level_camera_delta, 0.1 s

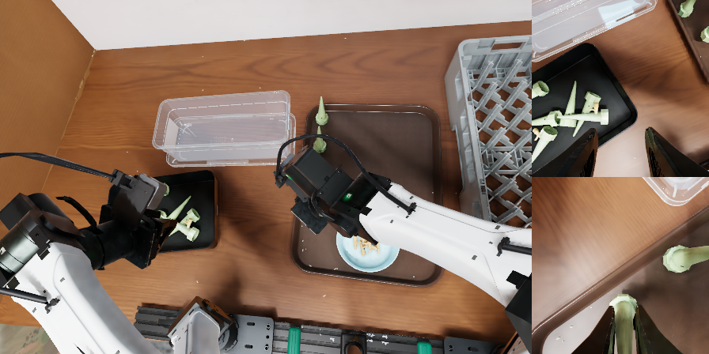R -45 670 226, -36 87 33, 69 0 73, 13. L -287 541 162, 27 83 49, 87 0 -49, 32. Camera 754, -18 91 39, 98 19 0

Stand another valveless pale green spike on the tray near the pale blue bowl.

R500500500500500500494 L482511515495493497495
